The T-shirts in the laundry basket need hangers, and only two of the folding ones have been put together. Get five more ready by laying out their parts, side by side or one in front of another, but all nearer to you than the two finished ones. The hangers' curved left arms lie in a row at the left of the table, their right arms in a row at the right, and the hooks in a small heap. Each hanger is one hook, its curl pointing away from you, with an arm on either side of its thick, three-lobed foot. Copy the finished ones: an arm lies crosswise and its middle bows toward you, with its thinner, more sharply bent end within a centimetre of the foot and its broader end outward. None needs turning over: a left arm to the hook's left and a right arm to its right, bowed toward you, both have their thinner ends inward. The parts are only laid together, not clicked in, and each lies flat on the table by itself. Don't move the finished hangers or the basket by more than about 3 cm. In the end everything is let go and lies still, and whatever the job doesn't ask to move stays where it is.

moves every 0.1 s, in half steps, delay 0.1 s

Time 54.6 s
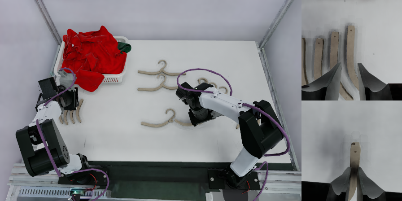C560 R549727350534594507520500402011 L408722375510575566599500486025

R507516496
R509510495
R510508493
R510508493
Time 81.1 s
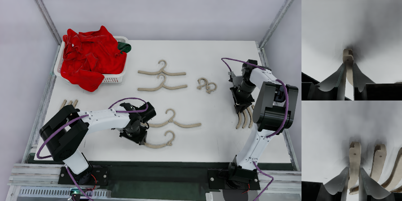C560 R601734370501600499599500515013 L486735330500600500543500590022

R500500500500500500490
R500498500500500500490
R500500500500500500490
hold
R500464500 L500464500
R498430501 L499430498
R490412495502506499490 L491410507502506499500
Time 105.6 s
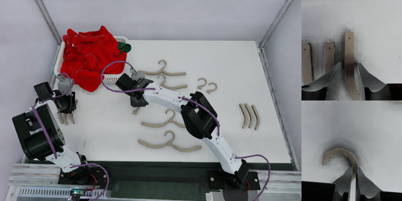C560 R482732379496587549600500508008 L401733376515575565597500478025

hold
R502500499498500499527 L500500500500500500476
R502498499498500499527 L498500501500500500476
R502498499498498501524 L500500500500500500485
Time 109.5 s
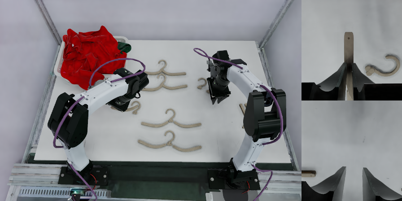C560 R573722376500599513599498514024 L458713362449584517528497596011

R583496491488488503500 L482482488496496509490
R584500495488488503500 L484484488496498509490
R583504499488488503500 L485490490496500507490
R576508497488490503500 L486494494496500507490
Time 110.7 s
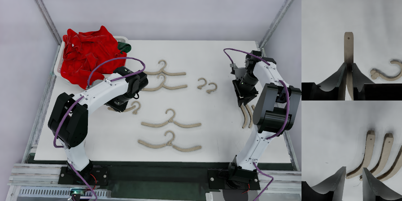C560 R601723374501600502598498519024 L456711360445582514526500597011

R518500499495496504500
R518500499495496504500
R520500498494498502500
R514500498
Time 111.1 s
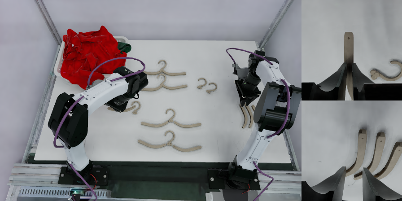C560 R605724374501600501598499520024 L456711360445582514526500597011

R510498499
R504498499
R504496499
R502498499
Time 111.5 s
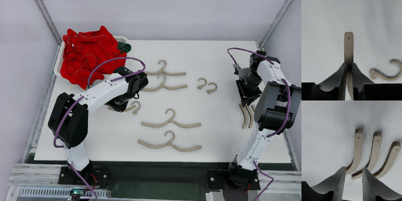C560 R606724374501600500598499520024 L456711361445582514526500597011

hold
hold
hold
hold
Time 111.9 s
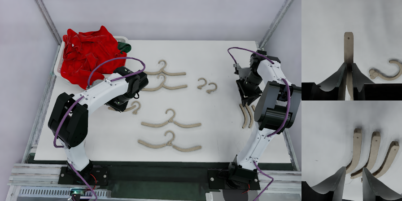C560 R606724374501600499598499521024 L456711361446583515526500597011

hold
hold
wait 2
R501522502 L482520501502500508490
R502544501 L464538506502500514490
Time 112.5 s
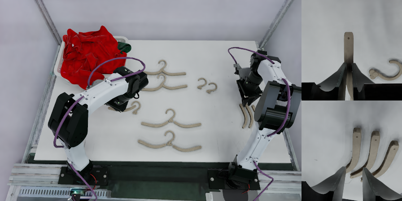C560 R606724374501600499598499521024 L456711361446583515526500597011

R501550498 L448556509504500520490
R501550496 L441564513505500524490
R502532499 L454558515507502517490
R501518504 L475552514507502510490
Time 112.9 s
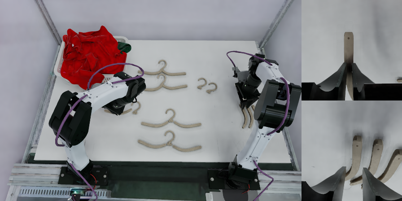C560 R606729373500600497598500521024 L450719361439578514525502597011

R501512504 L489546512506502505490
R500510500 L495544510
R499518498 L493540506
R499524498 L492534502
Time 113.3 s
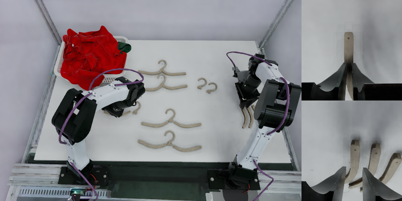C560 R607730374501600498598500521024 L449726362437576516526501597011

R499528496 L492520502
R499526498 L492512500
R499520498 L492506500
R500514500 L489504497
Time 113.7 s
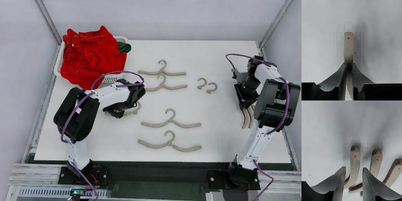C560 R607732374501600498598500521024 L449729363437576517526500597011

R500510500 L488504495
R499508498 L488504495
R499508496 L488510495
R499508496 L493514498
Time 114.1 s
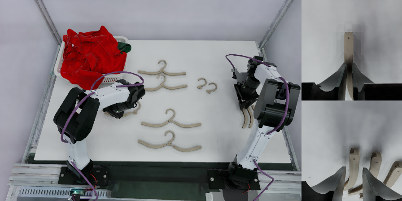C560 R607733374501600499598500521024 L448729363437576517526500597011

R499508496 L496514499
R499504498 L500514500
L501514502
L506510505
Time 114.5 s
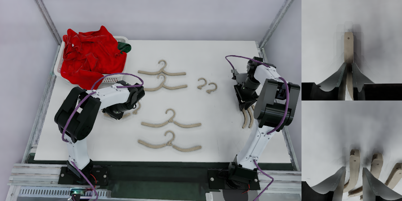C560 R607734374501600498598500521024 L448731362436575517526501597011

L510506505
L512502505
L512498507
L514498504
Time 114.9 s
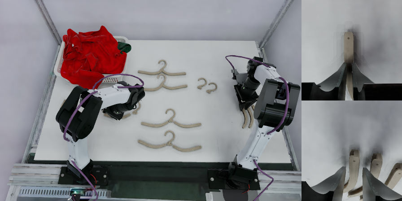C560 R607734374501600499598500521024 L447733362435575516526501597011

L512498505
L512498505
L512498505
L512498505
L510498505
L507498504
L507498502
L506498500
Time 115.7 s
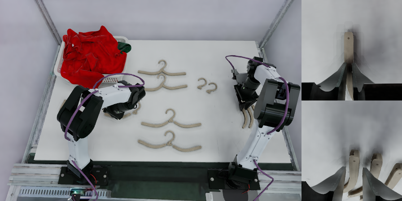C560 R607734374501600499598500521024 L448733363435574516526502597011

L506498500
L504500501
hold
hold
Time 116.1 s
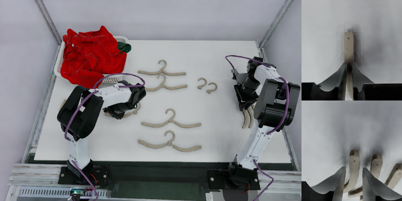C560 R607734374501600499598500521024 L449732363436575517526500597011

hold
R500500500500500500476 L499500498499500498524
R500500500500500500476 L499500498500500500524
R500500500500500500485 L500500500500500500522
R500500500500500500490
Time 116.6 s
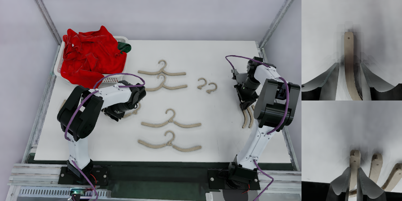C560 R607734374500600499598500521011 L449732363436575517526500597032

R500500500500500500490
R500500500500500500490
hold
R498466501 L500464500
R498432499 L500428500
R487412499502504501490 L492410500501506498500
R476400503504510501490 L480404497501514498500
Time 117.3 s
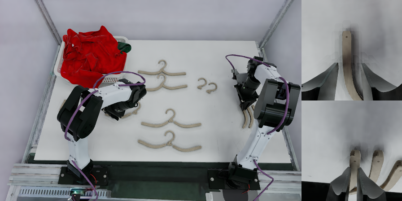C560 R607732373500600497598501521011 L449729364436575517526500597034

R449418498506520498490 L455428494498528499491
R426438494504532499490 L441456498494544502491
R404458492504540499490 L424484503493552506493
R397472490504544499490 L422498512495560506500
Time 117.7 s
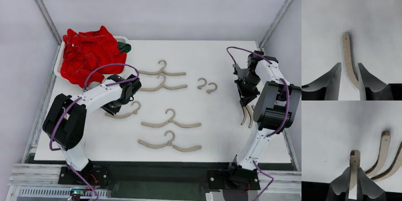C560 R601724373500600498599500513011 L446719364442578524535497593026

R400478485504550499490 L432496526499564504500
R403476488506552498490 L437492535503568503500
R405474494506554498490 L443492539502568501500
R403474497508554498490 L447496538502570501500
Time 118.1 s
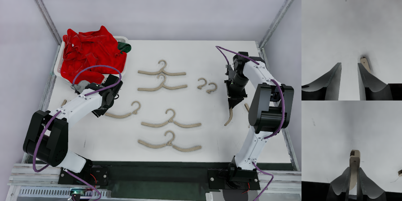C560 R587723371500600496600500495011 L433719364449578535557501582025

R403476495506554498490 L448496538502572501500
R404478492506554498490 L452496537502572501500
R405478494508554498490 L453494539504574501500
R405478494508554498490 L453492540506574500500
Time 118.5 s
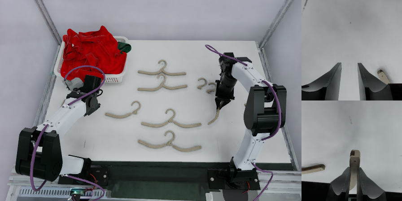C560 R573723369500600495597499474011 L423720366460580544576502565025

R405478494508554500490 L453494539506576500500
R405476496508554500490 L455492538506576500500
R405478496508554500490 L457490539508578500500
R404478499508554500490 L457490539509578502500
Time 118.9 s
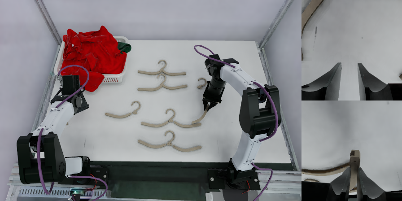C560 R559723367500600495589498455011 L413720368476583551590501543025

R404478499508554500490 L456494542509578502500
R404478500508554500490 L453494547511578503500
R402478501508556500490 L450490552515576502500
R404478505508556500490 L448490550516576504500
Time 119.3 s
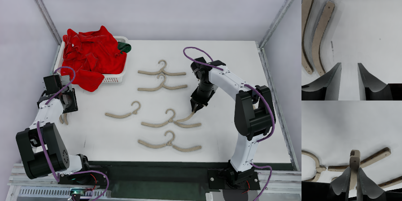C560 R546723364500600495578497438011 L405723368492585551599499517025

R402480507508556500490 L449492548516576504500
R402486505508554500490 L451496541513576502500
R403496503506554498490 L471494531513560502500
R404502500504554499490 L490490522513544502500
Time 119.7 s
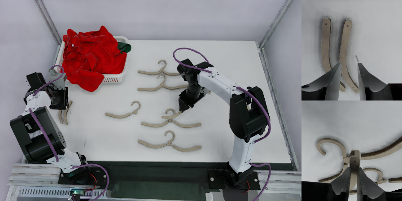C560 R532721364499600498563499422011 L395724373507585552599498489025

R410502505504552499490 L507486517513530501500
R419498509504548499490 L509484516513520501500
R432496509506542498490 L505484517513514501500
R453494509506532498490 L501484518513510501500
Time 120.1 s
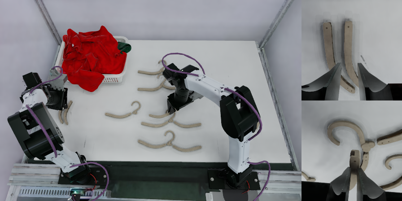C560 R519723362499600497546498411011 L395725373513585551597498477025

R462494505504526499490 L501484518511508501500
R466494506504524499490 L498486515509504502500
R464492506504520499490 L496488514507502502500
R465492502504518499490 L495492510
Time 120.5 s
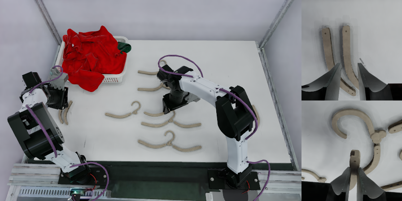C560 R514724363499600498536498407011 L395724374516583553596498473025

R469492501504516499490 L495494506
R473492500504514499490 L495496504
R473492501503514497490 L496498501
R471492502504512499490
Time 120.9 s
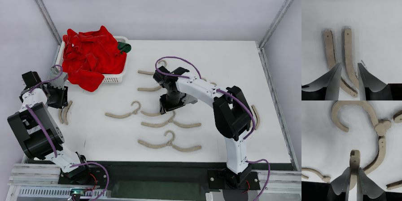C560 R511724362499600498530498405011 L395723375516582554596499472025

R478492502503510497490
R485492500503508497490
R490492501503506497490
R492492500
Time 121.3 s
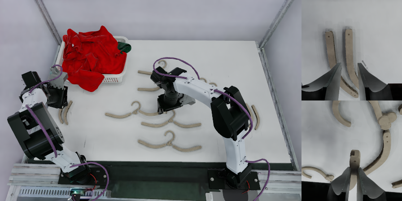C560 R508724362498600498527499404011 L395723375516582555596500473025

R494492500
R494492500
R494492502
R499496502
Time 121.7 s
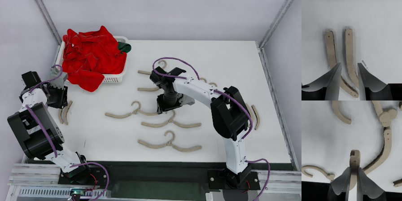C560 R507724362498600499526499403011 L395723375516582555596500473025

hold
R504502501
R504502499
hold
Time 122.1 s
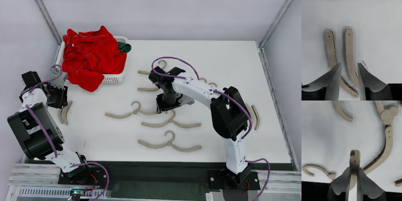C560 R507723363499600500525500403011 L395723375516582555596500473025

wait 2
R498516501500498500490
R494530502498496501490
R492540502
R492538502
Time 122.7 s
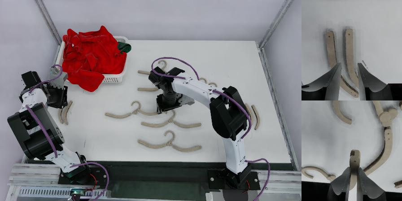C560 R508725362501600499525499403011 L395723375516582555596500473025

R494532502
R494526502501496504490
R496520499501496504490
R496516499
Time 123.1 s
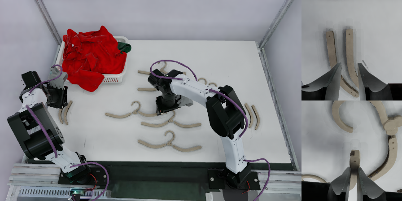C560 R507728363501600499525498403011 L395723375516582555596500473025

R496512499
R496508499
R498508499
R497508497
R499508496
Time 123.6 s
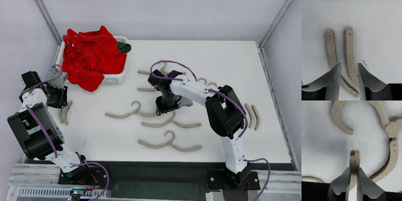C560 R507730363501600499525499403011 L395723375515582555596500473025

R499512496
R498514499
R498512499
R496512501
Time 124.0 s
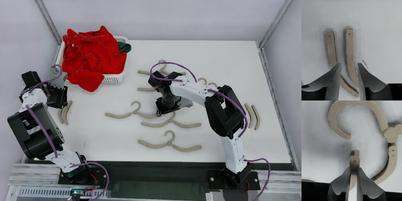C560 R507732363501600499527498404011 L395723375515582555596500473025

R498512499
R498508501
R498506499
hold
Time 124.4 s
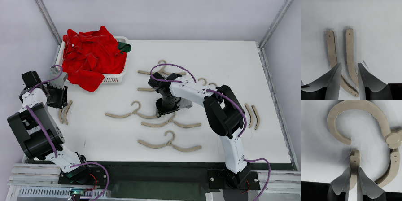C560 R507733363501600499527499404011 L395723375515582555596500473025

hold
hold
hold
R499498498500500500524
R499498498500500500524
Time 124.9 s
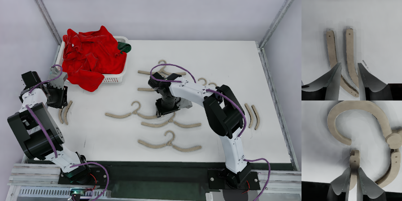C560 R507734363500600499527499404011 L395723375515582555596500473025

R500498500500500500522
hold
hold
hold
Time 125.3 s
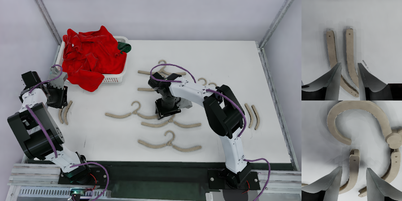C560 R507734363500600499527499404034 L395723375515582555596500473025

hold
R500464500
R501428502
R510408507
R520398513
R551422519502500501490
R574442527502500501490
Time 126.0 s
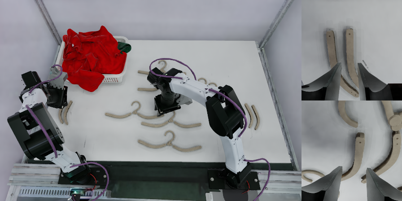C560 R506726364500600499528499404033 L395723375515582555596500473025

R593460540502500501493
R600472542
R594478537
R590478537
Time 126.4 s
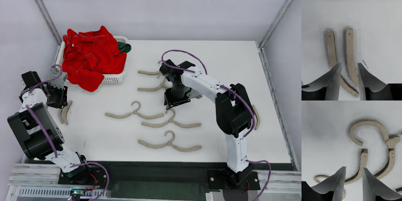C560 R518723370500600499526499403024 L395723375515582555596500473025

R587474535
R590474537502494501500
R590474537502494501500
R589474535504494501500
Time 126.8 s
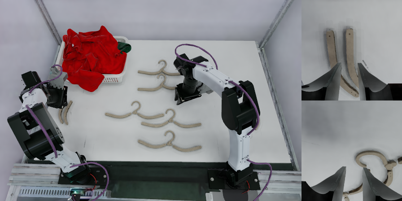C560 R531724377500600498526498404024 L395723375515582555596500473025

R588474537504494501500
R586474540504494501500
R586474544504494501500
R586476546504496501500
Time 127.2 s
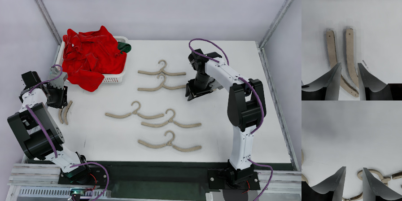C560 R544723382500600498527499404024 L395723375515582555596500473025

R587486544
R588496539
R588502537498494499500
R586502538498494501500
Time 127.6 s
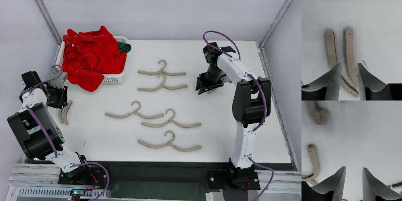C560 R556721389499600500527501404024 L395723375515582555596500473025

R581502535498494501500
R573502531
R562500526
R542498515
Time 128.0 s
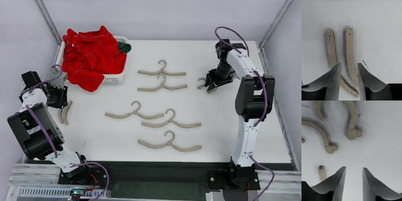C560 R568723395499600500528500404024 L395723375515582555596500473025

R534496511
R532494510
R534494511
R535496513
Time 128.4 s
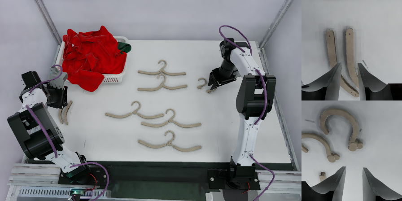C560 R571724397499600499530500405024 L395723375515582555596500473025

R532496510
R530496510
R528494511
R530494510
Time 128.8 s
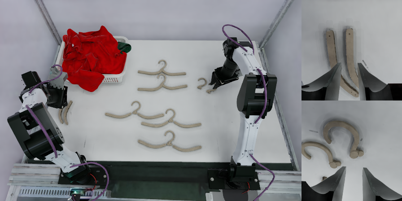C560 R574725399499600499530500405024 L395723375515582555596500473025

R525494507
R520492505
R515492502
R513492502
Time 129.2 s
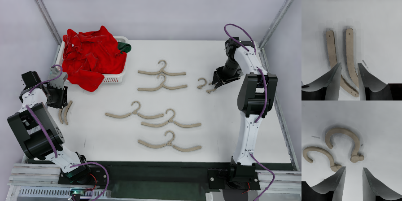C560 R577725400499600499531500405024 L395723375515582555596500473025

R513492502
R513492502
R511492503
R508496500
hold
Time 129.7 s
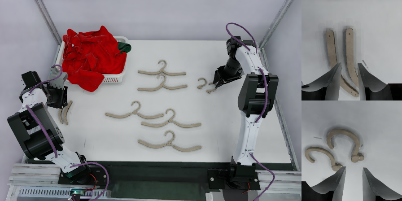C560 R578724400499600500530500405024 L395723375515582555596500473025

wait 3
R497518497500502500500
R497532497500504500500
R496542495500506500500
R496534501502508499500
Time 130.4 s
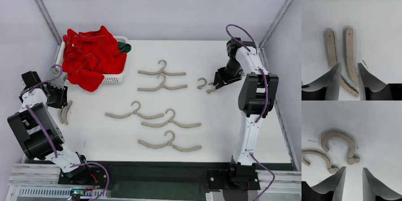C560 R578726399499600497530498405024 L395723375515582555596500473025

R496526509506508498500
R496520514508506500500
R497518511506506500500
R497510511506506498500
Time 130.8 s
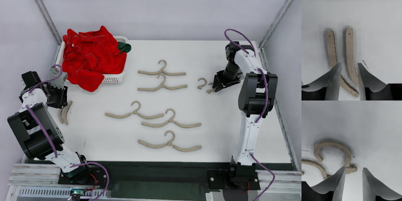C560 R578731398499600496529497404024 L395723375515582555596500473025

R497504511506504498500
R496504509504504499500
R496504507
R496508507
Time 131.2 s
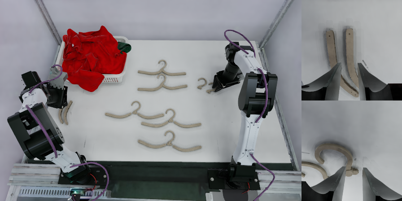C560 R578731398499600497528498404024 L395723375515582555596500473025

R497516505
R497516503
R498518501
R499518502
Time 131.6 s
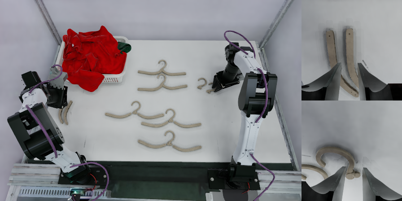C560 R578732399499600498527499404024 L395723375515582555596500473025

R498516501
R498514499
R498512499
R498508501
